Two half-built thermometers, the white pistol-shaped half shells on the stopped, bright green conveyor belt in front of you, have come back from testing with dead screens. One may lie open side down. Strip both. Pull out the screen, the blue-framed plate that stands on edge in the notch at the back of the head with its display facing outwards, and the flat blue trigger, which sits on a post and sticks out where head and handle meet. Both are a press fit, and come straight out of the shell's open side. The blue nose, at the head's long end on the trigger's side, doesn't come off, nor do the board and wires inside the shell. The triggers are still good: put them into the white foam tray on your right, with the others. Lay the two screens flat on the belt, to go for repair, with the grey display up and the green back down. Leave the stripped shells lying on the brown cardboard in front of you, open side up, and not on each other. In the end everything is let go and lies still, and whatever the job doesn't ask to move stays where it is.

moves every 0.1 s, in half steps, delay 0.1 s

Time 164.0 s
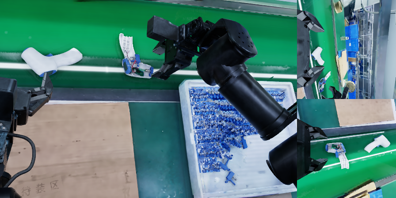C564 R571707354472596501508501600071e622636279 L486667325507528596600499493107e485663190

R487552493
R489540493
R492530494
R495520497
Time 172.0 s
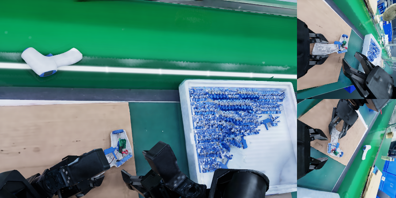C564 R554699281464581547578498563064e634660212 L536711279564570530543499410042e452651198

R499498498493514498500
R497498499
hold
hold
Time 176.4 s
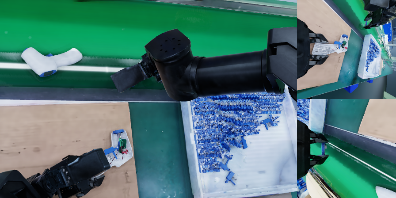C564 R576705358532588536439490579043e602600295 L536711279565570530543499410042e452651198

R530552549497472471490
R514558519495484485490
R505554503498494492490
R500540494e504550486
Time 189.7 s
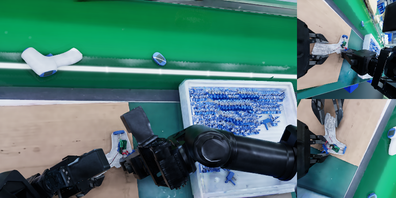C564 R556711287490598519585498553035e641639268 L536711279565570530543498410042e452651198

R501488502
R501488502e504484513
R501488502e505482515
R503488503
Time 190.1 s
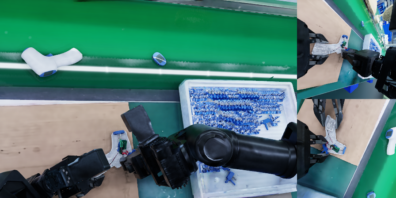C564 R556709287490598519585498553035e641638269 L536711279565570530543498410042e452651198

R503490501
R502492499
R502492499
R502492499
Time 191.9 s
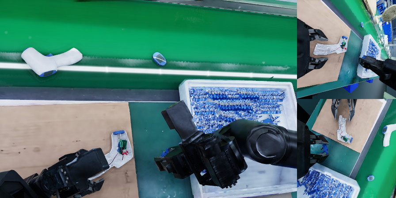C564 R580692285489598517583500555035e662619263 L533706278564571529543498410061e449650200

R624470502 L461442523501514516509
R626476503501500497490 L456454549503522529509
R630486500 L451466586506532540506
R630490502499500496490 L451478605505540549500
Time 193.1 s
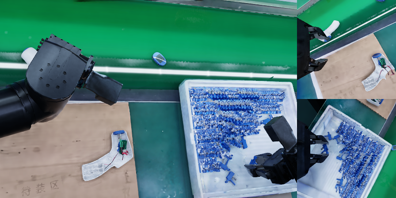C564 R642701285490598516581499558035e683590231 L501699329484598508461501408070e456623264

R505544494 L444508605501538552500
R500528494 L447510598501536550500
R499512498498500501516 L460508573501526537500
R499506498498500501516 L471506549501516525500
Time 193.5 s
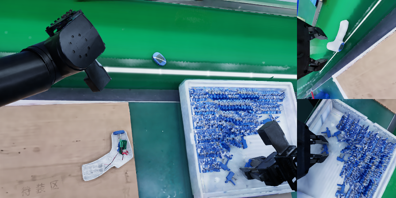C564 R642707284490598514581500558036e683592233 L492701348456588517441485421070e468619274

R500502500500500500514 L484502524500508513500
R500502500500500500505 L495500506
hold
hold
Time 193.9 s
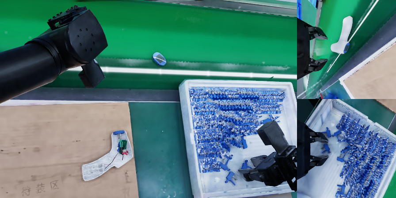C564 R642707284490598514581500558050e683592233 L490701351452586518439482423070e473619276

hold
R500486500 L500512500
R500472500 L500524500502500499500
R501444504 L498546501504502499500
R502424506 L494560500
R500432508 L491556497500502500500
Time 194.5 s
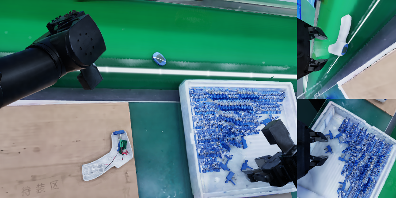C564 R642698283490599513581501558050e683589230 L489708353453586521438485423070e476621275

R500450508 L489546499
R501474504 L490530501
R501490504 L494518500
L496508499502500499460
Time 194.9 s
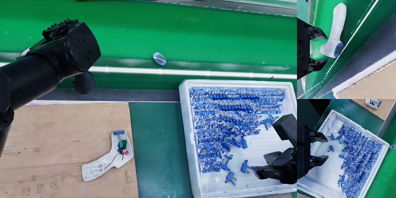C564 R643692284490598514581500558050e683585228 L487714353453585521437485424070e479625275

L499504498500500500460
L499504498500500500460
L499502498500500500460
L499502498500500500460
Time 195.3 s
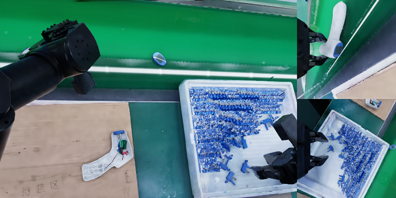C564 R642692284490598514581500558050e683585227 L487715353453585522437485423047e479625275

L499504498500500500460
hold
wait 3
R483494505500496506518 L499490498
R468490510499494511518 L501480497
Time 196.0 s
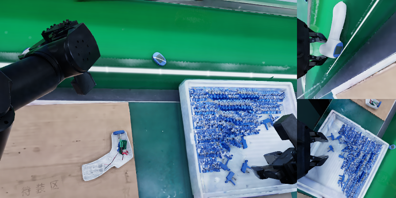C564 R641692284488598513581502559055e683586228 L487715352453585522437485423047e477624274

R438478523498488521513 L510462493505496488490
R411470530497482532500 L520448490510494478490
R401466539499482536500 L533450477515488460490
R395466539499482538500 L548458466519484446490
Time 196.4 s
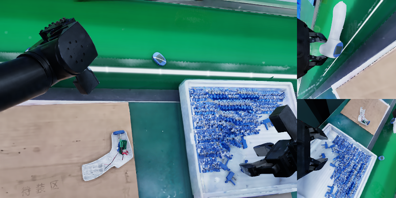C564 R625686288466594508572520567068e683589232 L491706350465590525440500420047e466623270

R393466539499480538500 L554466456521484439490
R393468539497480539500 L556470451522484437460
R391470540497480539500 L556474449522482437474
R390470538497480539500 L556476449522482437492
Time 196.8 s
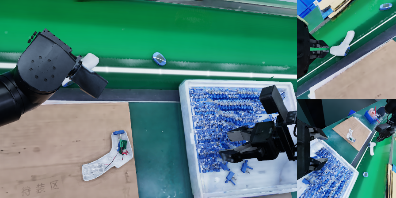C564 R603679294441580498553540575068e681595240 L503699342504592540459538417000e450626258

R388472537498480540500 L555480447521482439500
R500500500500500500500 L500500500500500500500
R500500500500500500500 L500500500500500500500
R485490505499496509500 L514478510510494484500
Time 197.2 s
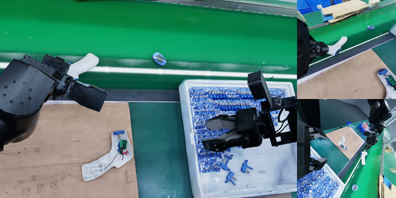C564 R594676297431572493543548577068e679600246 L508697339519586548473552419000e445630249

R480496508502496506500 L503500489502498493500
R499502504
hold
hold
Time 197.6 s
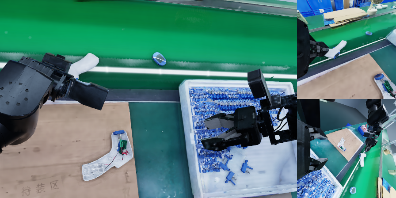C564 R591676297430571492540548578068e678600247 L509697337521585548475553419000e444630249

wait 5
L499500503494500506540
L495502506488502514540
L495502516477506526540
L490504522468508537540
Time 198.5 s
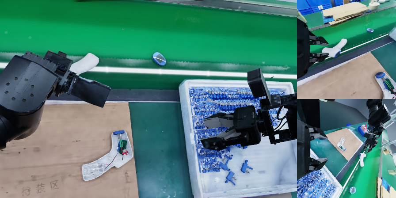C564 R591676298430571493540548578068e678600247 L507699337513592538468540414040e449628254

L492500534465510542530
L490500535464512545517
L485500534465510544505
L485500532467508542500
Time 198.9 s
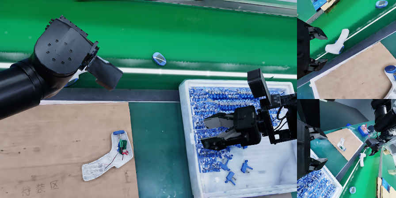C564 R591676298430571493540548578068e678600247 L505700341485598511454503411069e463623269

L489500524476506530500
L493498519484504522500
L494500508491500511500
L499498504
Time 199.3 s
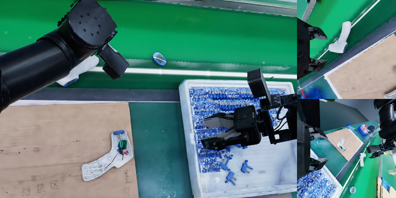C564 R591676298430571493540548578068e678600247 L504700345469595499452483414069e476620276

hold
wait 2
L497508499
L496518499
L496536499502502499500
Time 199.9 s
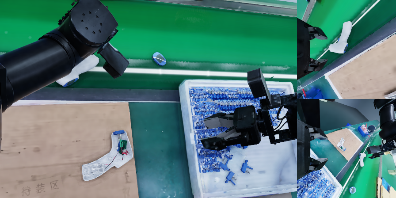C564 R591676298430571493540548578068e678600247 L503701345469595499453483413069e478621276

L496550499
L494554495
L495552497
L493540498
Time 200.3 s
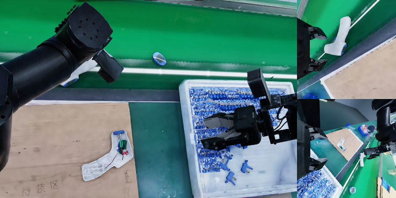C564 R591676298430571493540548578068e678600247 L502712345469595500452484414069e482624276

L492530496
L495520497
L499514498
L502508499502500499460
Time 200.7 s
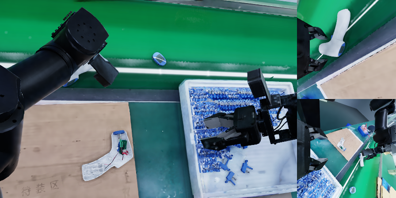C564 R591676298430571493540548578068e678600247 L501715345469595500452484414069e484626275

L502504499502500499460
L501502497500502500460
L499502498500502500460
L500502500500500500460
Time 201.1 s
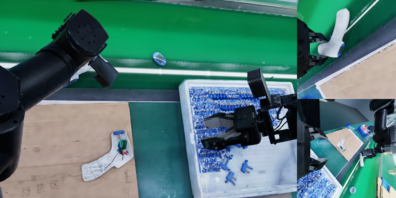C564 R591676298430571493540548578068e678600247 L501715345469595500452485414046e484626275

L500502500500500500460
hold
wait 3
R489496504498500507500 L500494500
R475490508497498511500 L500486500
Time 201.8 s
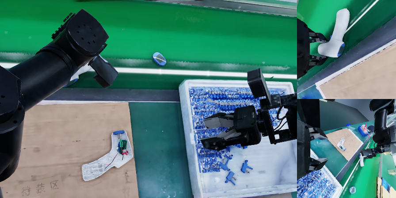C564 R590675298428569492539549578068e678601248 L501715345469595501452485414046e483626275

R454486514494496521500 L503472497501498496490
R433480521492494530500 L507460496503498491490
R415478528493492538500 L515456489509496481490
R403476530491490545500 L522456483512492471490
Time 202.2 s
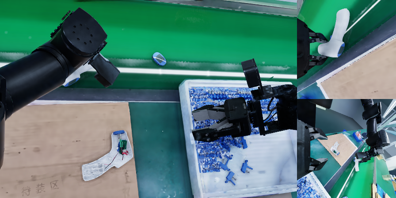C564 R578670303416553486524558577068e673607254 L502709344476597503453491412046e474625273

R396480530489490547500 L530462474515490460490
R397486532489490547500 L534468469517488453490
R395492532488490548500e418590546 L535472464516488451490
R393496533487490546500e402594543 L534474462517488453490
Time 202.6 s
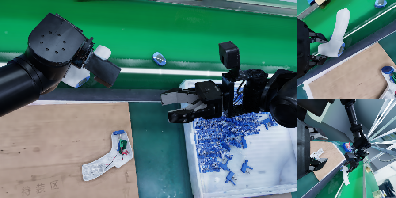C564 R557666310405520476496567574068e661620265 L509703338507599514461516409046e458627263

R402498528488492543500 L534476460519486452490
R415502524490494536500 L536476460518486450490
R441504518493496525500 L533478458516488451490
R460502512496498516500 L532480461516488451490
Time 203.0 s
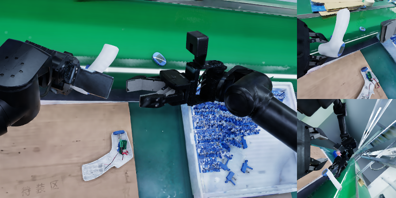C564 R541665315405492471474568569068e645633271 L517698331538587530480540410045e446632248

R481502506498500507500 L531482459517486453490
R494502502 L531484459517486453490
L533486458516488451490
L529488458515488454490
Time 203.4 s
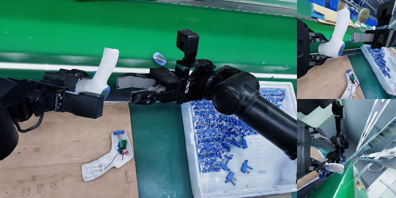C564 R538665316405490471472568568068e640635272 L524693325562563546506555417045e440636234

L529490458515488454490
L531492459517488453490
L527498460515486454490
L529498460514486452490
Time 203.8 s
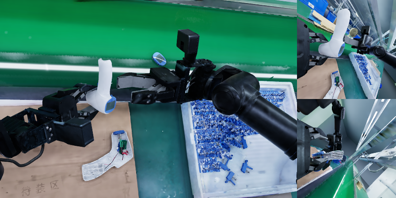C564 R538665316405489471472568568068e640635272 L531689317574531559534559427045e441641223

L527498465512488459490
L522502470510490465490
L517500482509494474490
L511502488505496484490
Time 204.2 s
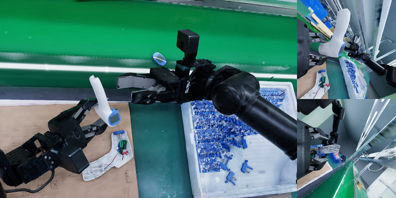C564 R538665316405489471472568568068e640635272 L536689311575506566554553435045e446647217

L505500496501498491490
hold
hold
hold
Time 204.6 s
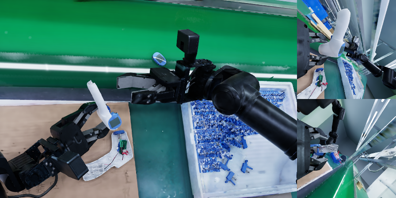C564 R538665316405489471472568568068e640636272 L536689310574502567557552436045e448649217

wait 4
R491498497
R484498495500498500500
R467494487
R453492483501496502500
R450490482
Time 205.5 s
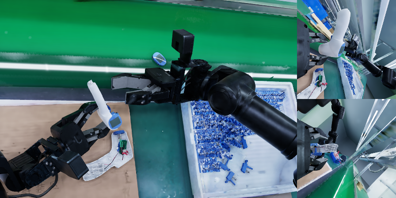C564 R533665314405489470470568568068e638636273 L536689310574502567557552436045e448649217

R453492483
R465492488
R471492488
R481496491
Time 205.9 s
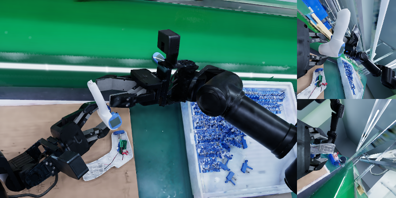C564 R525663312405488470470567568068e634638273 L536689310574502567557552436045e448649217

R487496493
R493498498500498500460
R497500497500498500460
R499500498500498500460
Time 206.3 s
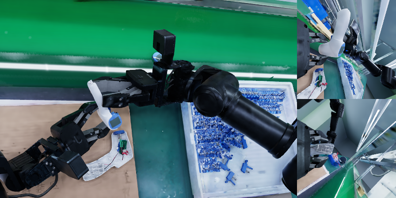C564 R524663311406488469469567567042e633638274 L536689310574502567557552436045e448649217

R500500500500500500460
R500500500500500500460
R500500500500500500460
hold
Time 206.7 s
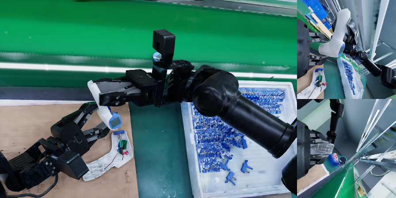C564 R524663311406488469469567567042e633638274 L536689310574502567557552436045e448649217

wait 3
L500500500500500500522
L500500500500500500522
L500500500500500500519
L500500500500500500506
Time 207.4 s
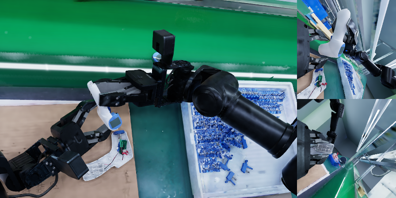C564 R524663311406488469469567567042e633638274 L536689310574502567557552436065e448649217

hold
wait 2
L489500491
L480500481
R497502499503498497490 L453500464495500504500
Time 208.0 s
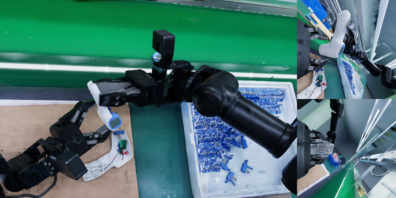C564 R524663311406488469469567567042e633638274 L534688309574502567557552436066e445646215

R494506495506496494490 L435498451487500506500
R481518487519490486490 L414498451473502513500
R470528478531486478490 L406496454461504516500
R460534471539482471490 L397492458455504518500
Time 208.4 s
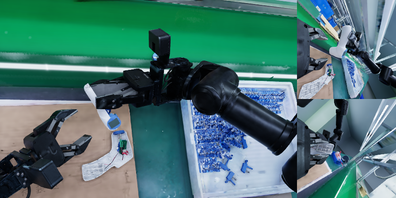C564 R520669308408506462473560576042e630635277 L515688299574524563552540424066e432629210

R456540467546478467490 L395498459450504522500
R453544464548476464490 L395504459448504522500
R453546464548476464490 L396506461450504522500
R453550464548474464490 L400514466454504520500
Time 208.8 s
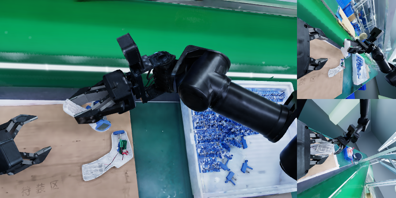C564 R512679302419539457474541587042e624630282 L496690292570553548547518413066e422610208

R453552464548474464490e439480525 L403516471456504520500
R453554464548476464490e429484520 L429512480469502516500
R450558461546476467490 L449508491481500512500
R453562462544476467490 L477504494489500505500
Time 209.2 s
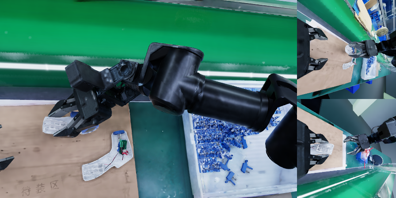C564 R504692296441573465467517593042e611626287 L481693287564570532544500410066e420599209

R455566464544476466490 L490500503
R464566471535480472490 L498500501
R472566477527484479490
R489558491515494487490e459524477
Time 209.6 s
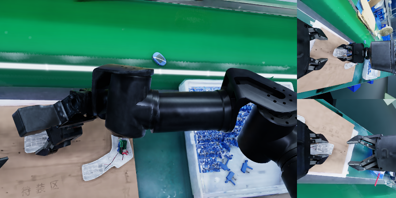C564 R497705291461590480457501590042e595626286 L480693287563571531544500410066e420598209

R496546493505498496490e488550468
R499534490
R501522489
R499508496498500501523
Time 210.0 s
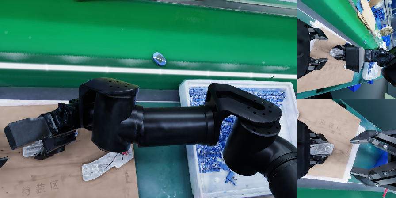C564 R496711291462591482456499590042e592631282 L480693287563571531544500410066e420598209

R499506496498500501523
R501504496500500500520
R501502497499500498506
hold
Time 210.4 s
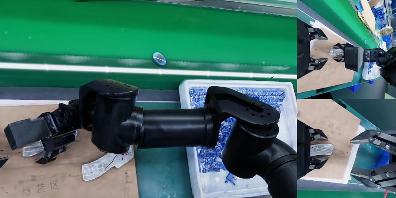C564 R496712291462591482456499590063e592632281 L480693287563571531544500410066e420598209

hold
hold
hold
hold
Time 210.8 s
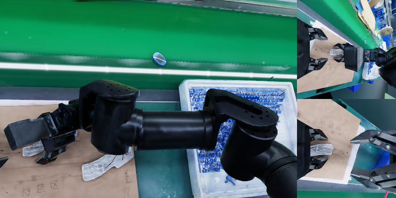C564 R496712290462591482456500590063e592633281 L480693287563571531544500410066e420598209

Re499496503
Re499494504
Re499494504
R503486503 L506502500
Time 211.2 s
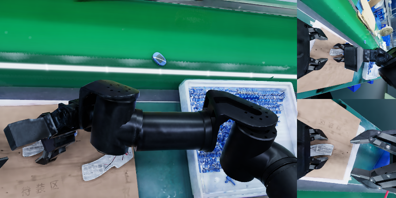C564 R496712290463591482456500590063e592633281 L480693287563571531544500410066e420599209

R506472505 L513504500
R513450509502504506500 L528506504
R521436512501510510500 L537508505
R525444513498524521500 L544506507
